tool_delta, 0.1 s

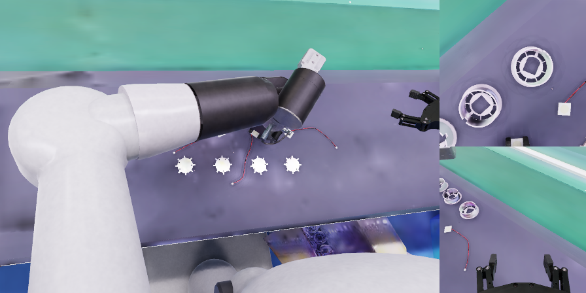R 549 570 269, -55 57 60, 74 0 68, 69. L 232 694 224, 7 99 9, 85 0 -53, 17. Camera 707, 19 95 25, 98 -20 0

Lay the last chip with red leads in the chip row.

R500500500500500500501 L501501499500500500514
